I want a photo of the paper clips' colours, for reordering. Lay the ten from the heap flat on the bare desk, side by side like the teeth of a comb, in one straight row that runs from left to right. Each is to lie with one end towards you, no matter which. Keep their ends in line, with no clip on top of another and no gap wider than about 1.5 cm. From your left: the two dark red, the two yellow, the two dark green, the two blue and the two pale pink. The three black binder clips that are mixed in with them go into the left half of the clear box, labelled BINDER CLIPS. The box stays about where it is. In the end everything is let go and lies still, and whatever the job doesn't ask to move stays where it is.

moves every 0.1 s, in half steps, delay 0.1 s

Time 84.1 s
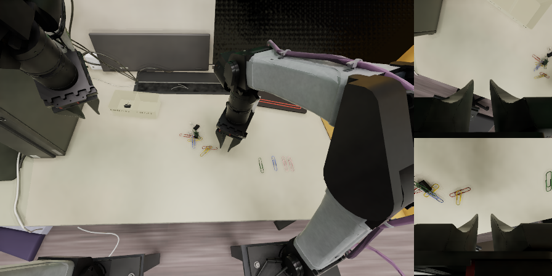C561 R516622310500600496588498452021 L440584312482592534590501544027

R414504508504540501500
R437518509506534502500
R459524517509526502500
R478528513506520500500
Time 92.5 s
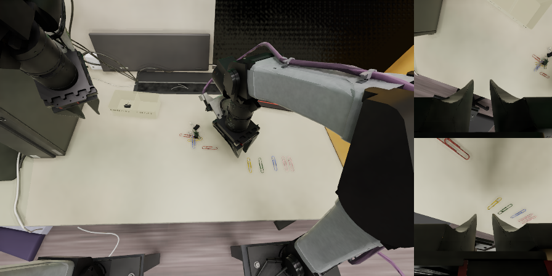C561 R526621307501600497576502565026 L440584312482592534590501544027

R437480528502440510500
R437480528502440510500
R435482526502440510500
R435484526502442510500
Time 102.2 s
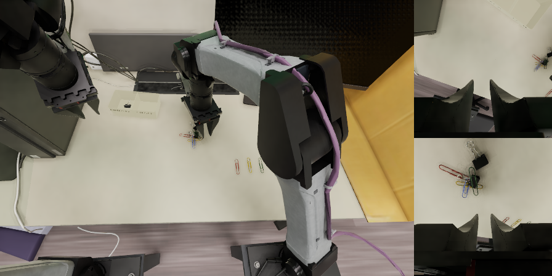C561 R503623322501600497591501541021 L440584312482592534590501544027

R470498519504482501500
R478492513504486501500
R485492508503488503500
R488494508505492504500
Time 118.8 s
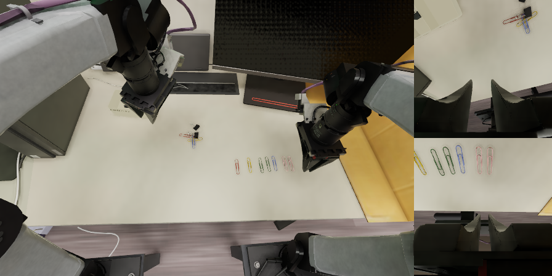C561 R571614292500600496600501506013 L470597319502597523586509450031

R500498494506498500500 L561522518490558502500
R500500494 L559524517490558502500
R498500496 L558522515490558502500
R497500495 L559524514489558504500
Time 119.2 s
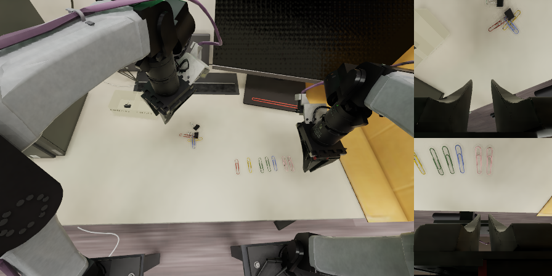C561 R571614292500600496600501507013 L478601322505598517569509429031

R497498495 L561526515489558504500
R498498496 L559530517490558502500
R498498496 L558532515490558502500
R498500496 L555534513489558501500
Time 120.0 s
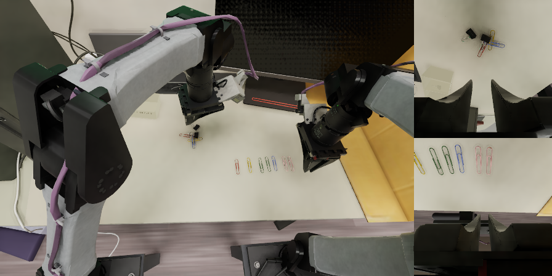C561 R571614292500600496600501507013 L494610326504600505522504402031

R497498497 L539554507489558507500
R495500496 L526556504492550506500
R495500496 L516554503495540506500
R497500495 L507548501495532506500
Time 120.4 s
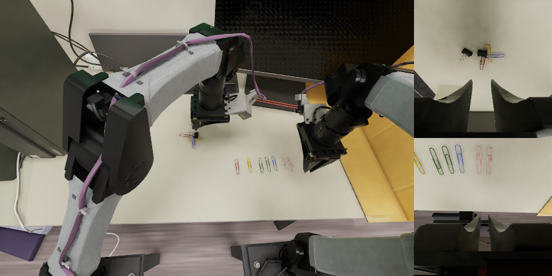C561 R571614292500600496600501507013 L498617327502600501498501400031

R497500495 L501546496493524508500
R497500495 L500548494493516508500
R497498497 L500548494493510505500
R497498497 L498548493493506505500
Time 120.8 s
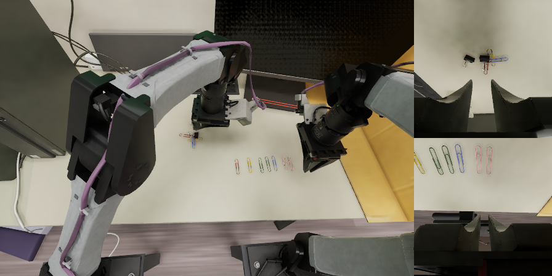C561 R571614292500600497600501507013 L499620328501600501490501400031

R497498497 L499546492493506505500
R497500497 L498546490493506505500
R497500497 L498546490493504505500
R497500497 L498540490493504505500
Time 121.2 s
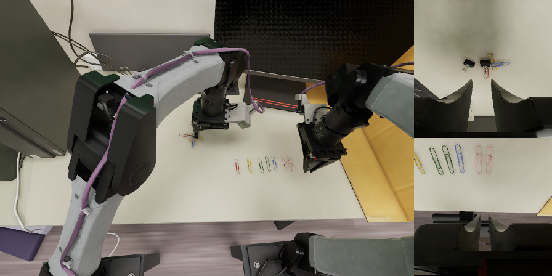C561 R571614292500600497600500507013 L499623328500600501490501401031

R497500497 L499534492493504505500
L499530492493504505500
L499530492495504503500
L499528492495504503500
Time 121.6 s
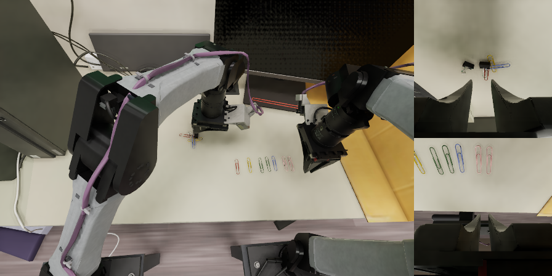C561 R571614292500600498600500507013 L498624328500600501490501401031

L499526492493504502500
L499524492495504503500
L499524492495504503500
L499522492495504503500
L499522492495504503500
L499524492495504503500
L499524492493504502500
L499522492495504503500
L499522492495504503500
L499524492495504503500
L499524492495504503500
L499522492495504503500
L499524492493504502500
L499524492495504503500
L499522492495504503500
L499524492495504503500
L499524492495504503500
L499524492493504502500
L499522492495504503500
L499522492495504503500
L499522492495504503500
L502534486495504503500
L501544480495504503500
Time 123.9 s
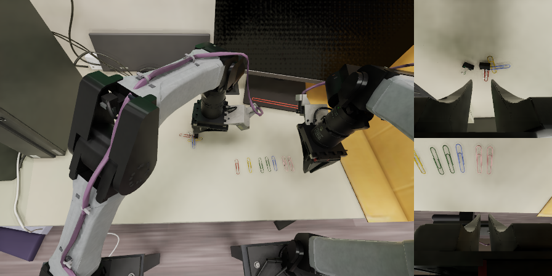C561 R571614292500600498600500507013 L498625328500600501490501401031

L500540482493504502500
L499532486495502503500
L501528496
L500532494
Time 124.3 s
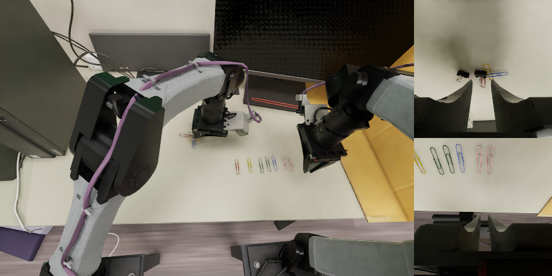C561 R571614292500600498600500507013 L499629326499600500489500401031

L499534492
L498536490
L498538490
L498536490
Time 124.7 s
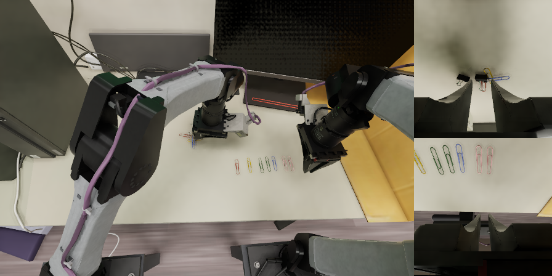C561 R571614292500600498600500507013 L499632326500600500489500401031

L498530490
L498522490
L499522492
L499522492
L497522492
L499522492
L499522492
L498522493
L499522492
L499522492
L499522492
L499522492
L499522492
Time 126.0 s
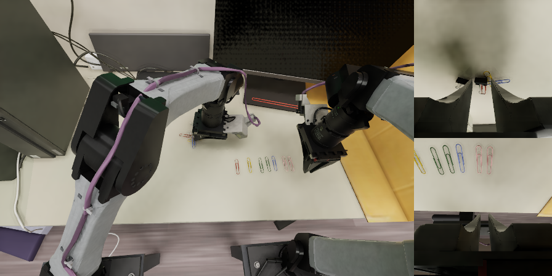C561 R571614292500600498600500507013 L499633326499600500488500401031

L497520492
L497520492
L497520492
L497520492494500500479
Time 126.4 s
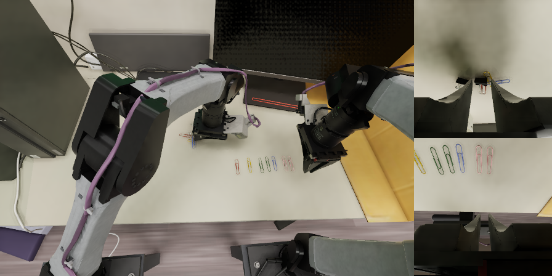C561 R571614292500600498600500507013 L499633326499600500488500401031

L497520492494500500479
L497518495496502499486
L497518497496502499491
L495518496496500499491
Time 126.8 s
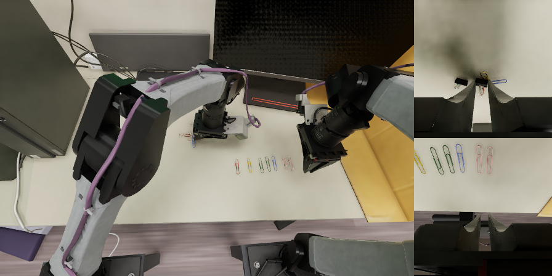C561 R571614292500600498600500507013 L499633326498600500488500401020

L498518496496502499491
L500496500496502502490
L503472505497500503490
L505436510503488503490
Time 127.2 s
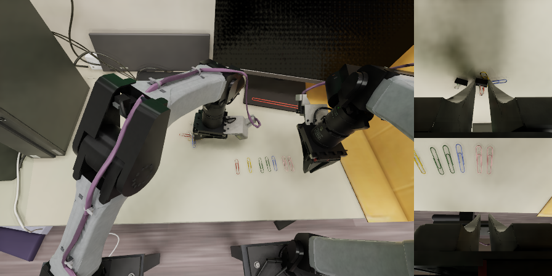C561 R571614292500600498600500507013 L498633325497600498488498401020

L507400514508476499490
L492382528515462495490
L474382536518452492490
L448414540515450492490
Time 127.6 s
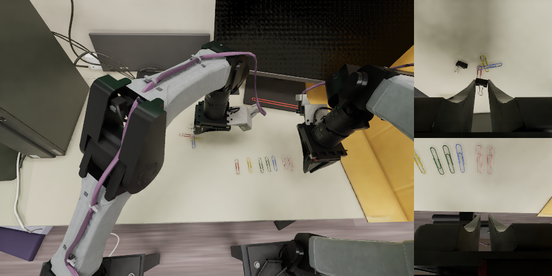C561 R571614292500600498600500507013 L498621325495600497500497400020

L423436550515448492490
L425448544512456492490
L425450541513458490490
L426450540516458490490
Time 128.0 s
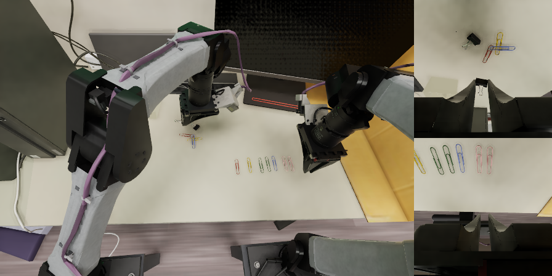C561 R571614292500600498600500507013 L487619331496600498523499403020

L433448535515462492490
L426448534515462492490
L423448537515460492490
L432448534515464492490
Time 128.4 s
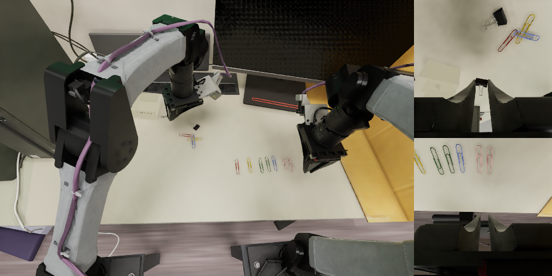C561 R571614292500600498600500507013 L475619336497600499541500409020

L428448538516462490490
L427448543518460489490
L437448543519464490490
L434450546519462490490
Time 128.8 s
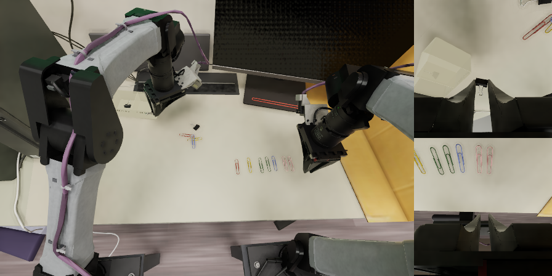C561 R571614292500600498600500507013 L463617340498600501558502419020

L431458546516460490490
L438464542513464490490
L429478537511460491490
L426484534508460491490
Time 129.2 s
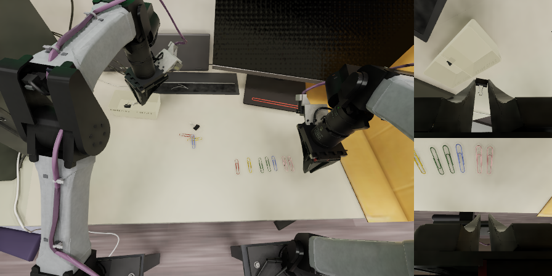C561 R571614292500600498600500507013 L452615346499600508572506431020

L434482531509464489490
L441482529512466489490
L451484526512470489490
L455486528513470488490
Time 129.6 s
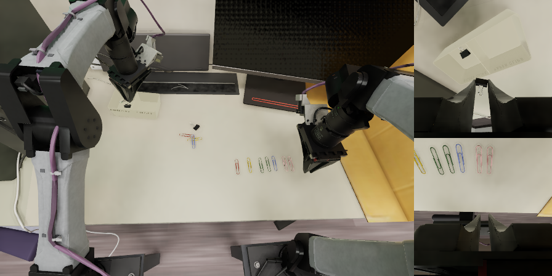C561 R571614292500600498600500507013 L442615350500600509583505444020

L453490531516470487490
L457510526510470488490
L467524517503472487490
L479534509498474487490
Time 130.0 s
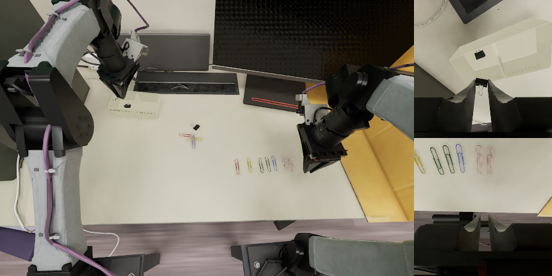C561 R571614292500600498600500507013 L435618353502599513590503456020

L485530511499478489490
L491514513505484491490
L491502516508488494490
L493500508507492495490
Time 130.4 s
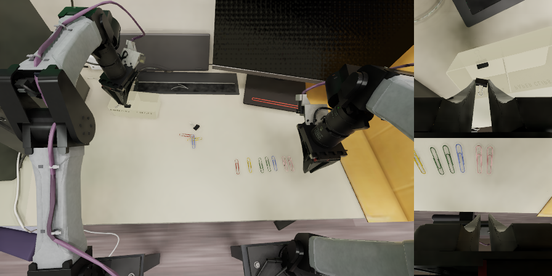C561 R571614292500600498600500507013 L435626354504599511593500463020

L492502501504494495490
L491500498504494495490
L492490503507496495490
L492486503507496495490
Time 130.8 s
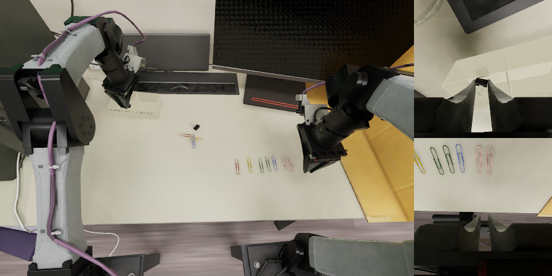C561 R571614292500600498600500507013 L435630354504599510593500464020

L492486503505496497490
L492486503504496495490
L492484503504496495490
L492484503504496495490
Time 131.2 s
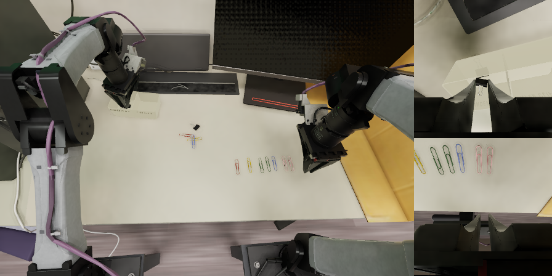C561 R571614292500600498600500507013 L435630354504599511593500464020

L492484503504496495490
L492484503505496497490
L492484503505496497490
L492486503504496495490
L492484503504496495490
L492484503504496495514
L492484503504496495507
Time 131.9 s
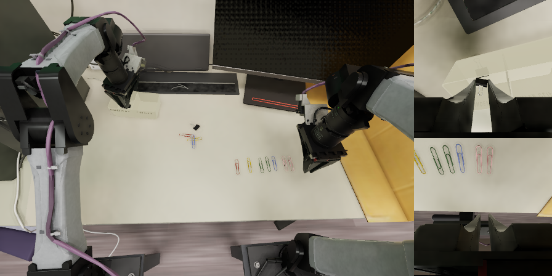C561 R571614292500600498600500507013 L435630354504599511593500464022

L492484503504496495500
L492484503504496495500
L492484503505496497500
L492484503505496497500
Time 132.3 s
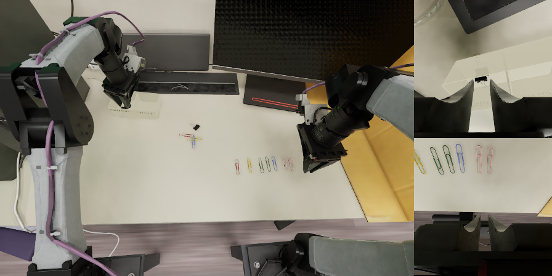C561 R571614292500600498600500507013 L434630354505599511593499464027

L495486503
L499458504504498495500
L499434504505498494500
L508404509512490492517
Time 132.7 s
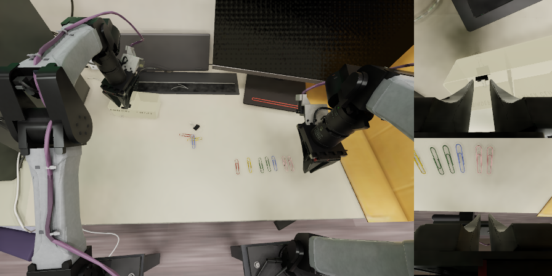C561 R571614292500600498600500507013 L434627352506599509594497465027

L519398511521482491517
L545416497512470492510
L568420482505460494500
L564430484504464495500
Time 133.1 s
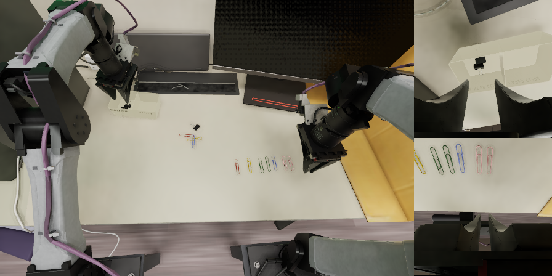C561 R571614292500600498600500507013 L437619353508599513597495477043

L578446480498464496500
L580456477494460498500
L564458484497464500500
L569458490502460501500
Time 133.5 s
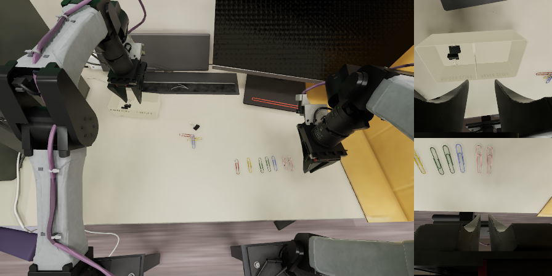C561 R571614292500600498600500507013 L450617348509599508599492494043

L573466489500458503500
L561468487500462503500
L568468485500460503500
L571470479499456504500
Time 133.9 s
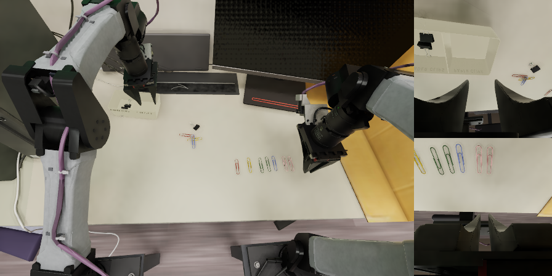C561 R571614292500600498600500507013 L461616346508599506599491512043

L558470481499462504500
L565470477498460506500
L569468475499458504500
L558468481502462504500
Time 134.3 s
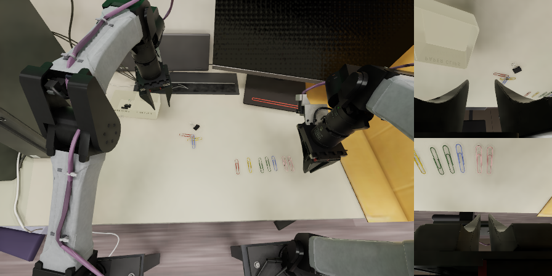C561 R571614292500600498600500507013 L472616343506600502595493531043

L565468479499460504500
L569466478499456504500
L560466488505462504500
L567478489505460504500
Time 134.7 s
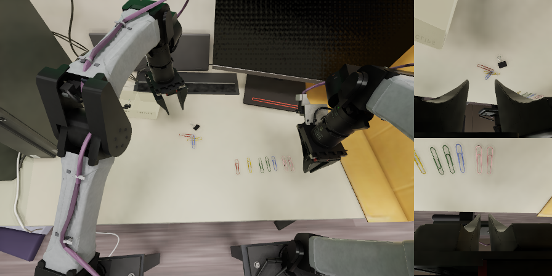C561 R571614292500600498600500507013 L483616338506600498588496548043

L570486483502458504500
L557488486502462504500
L547514485500460506500
L540538487499456507500
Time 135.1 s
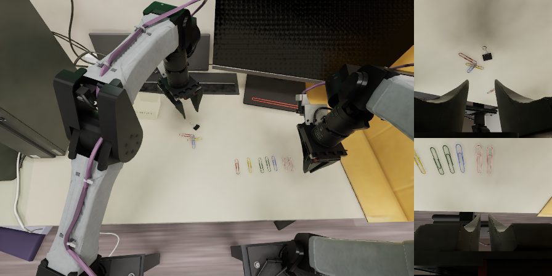C561 R571614292500600498600500507013 L493618336505600497578498563043

L525528490501462508500
L515518495503468508500
L507514504509476508500
L500514503509480508500
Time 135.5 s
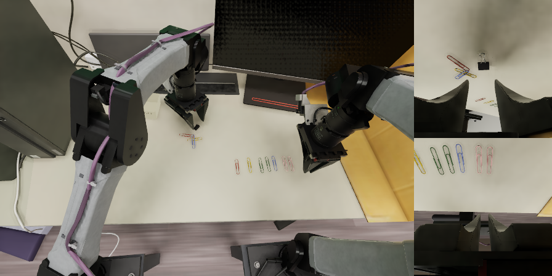C561 R571614292500600498600500507013 L497629334503600493566503575043

L499506502509484508500
L502494504510490506500
L503486505512496505500
L502490504510498503500
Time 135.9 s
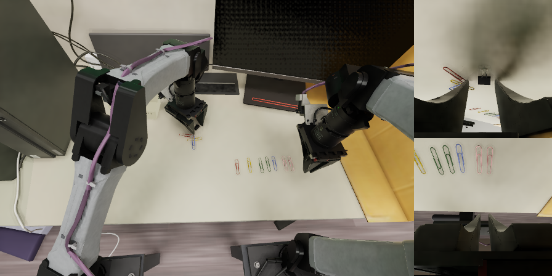C561 R571614292500600498600500507013 L497634334502600494561504579043

L500496503509500505500
L500500500506500505500
L500506500506500505500
L498512499506500505500
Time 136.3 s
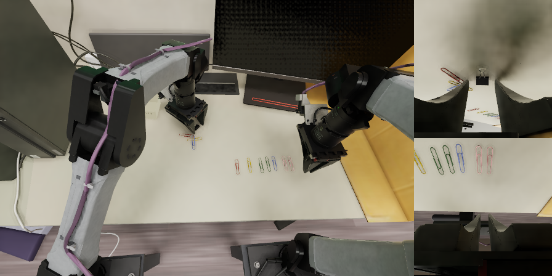C561 R571614292500600498600500507013 L497634335503600496560501580043

L497510497505500507500
L497510495501500508500
L497510495501500508500
L495510496501500508500
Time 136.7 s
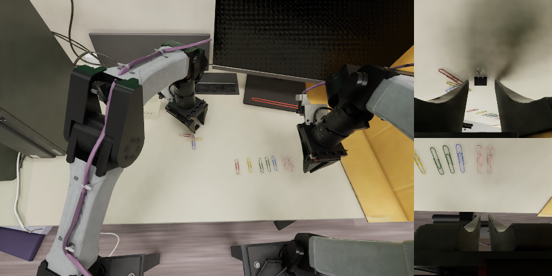C561 R571614292500600498600500507013 L497634335504600498560500580043

L495510496501500508500
L497510495501500508500
L497510495501500508500
L495510496501500508500
L497510495501500508467
L497510495501500508467
L497510495501502508481
L495510493501502508492
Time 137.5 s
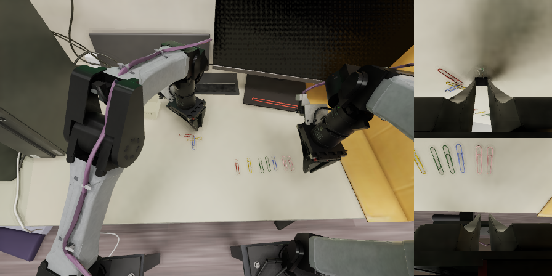C561 R571614292500600498600500507013 L497634335504600498560500580019

L495510493501502508492
L495510493501502508492
L498488499501502511490
L500466503502502513490
L502428510507512514490
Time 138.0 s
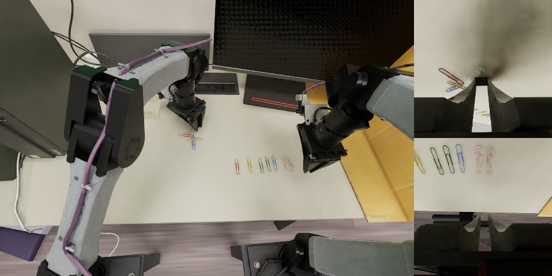C561 R571614292500600498600500507013 L497633334501600495560503580019

L504398520514520512490
L477390527519534508490
L447400531520544507490
L421438527516546509490
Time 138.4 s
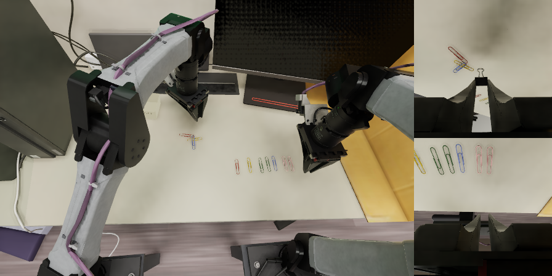C561 R571614292500600498600500507013 L496617335499600500569501572019

L403462533513544509490
L394474528509542511490
L398474526508542509490
L403474525508542509490
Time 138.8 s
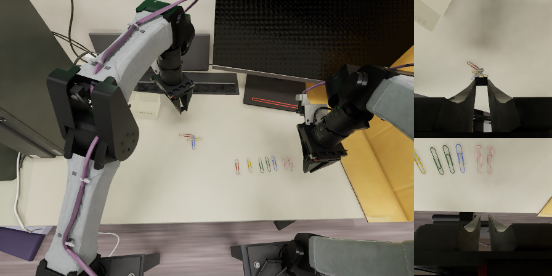C561 R571614292500600498600500507013 L482616340498600501580501559019

L404472526511542509490
L403472527512542508490
L402472529513542509490
L403472527512542508490
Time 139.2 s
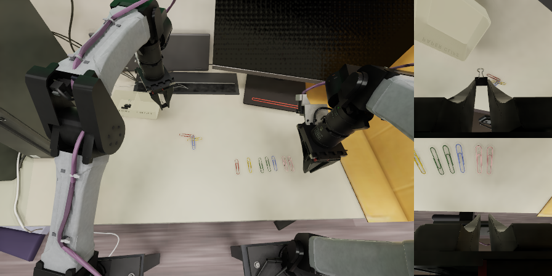C561 R571614292500600498600500507013 L468616344498600503589501545019

L403472525511542509490
L403472527513542509490
L405472532516542509490
L406480530515542507490
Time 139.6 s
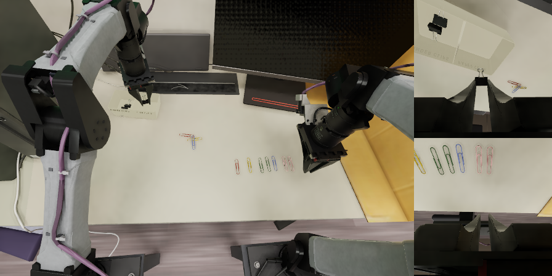C561 R571614292500600498600500507013 L453616347498600507596500529019

L406486527513542506490
L413492525510542503490
L439512516504538501490
L463528513500532500490
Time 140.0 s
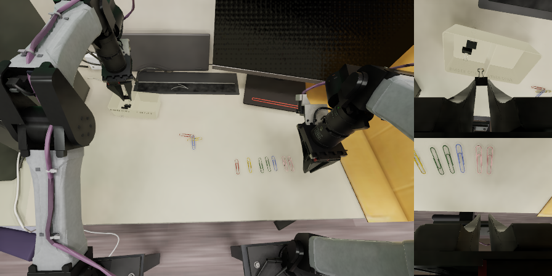C561 R571614292500600498600500507013 L439616350498599511599501513019

L484540510498528499490
L490544505494522498490
L493538499496516499490
L493532499497510500490
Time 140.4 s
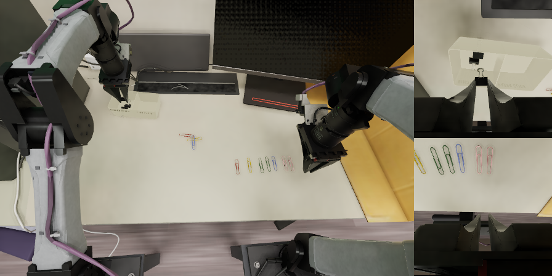C561 R571614292500600498600500507013 L437623352500599510600500503019

L493522499498506499490
L494514498
L494514500
L495516496
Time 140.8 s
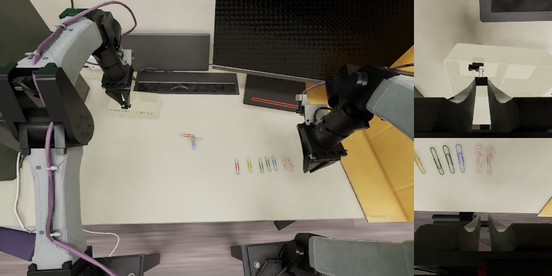C561 R571614292500600498600500507013 L437627351500600509600499501019

L496512499
L494504498
L494496500
L495490503
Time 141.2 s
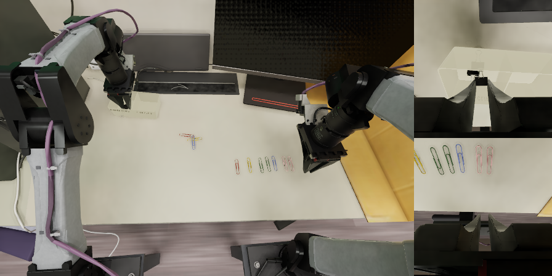C561 R571614292500600498600500507013 L437629351501600508600499501019

L495490503
L495490503
L495490503
L495490503
L495490503
L495490503
L495490503
L495490503
L496490502
L499492502
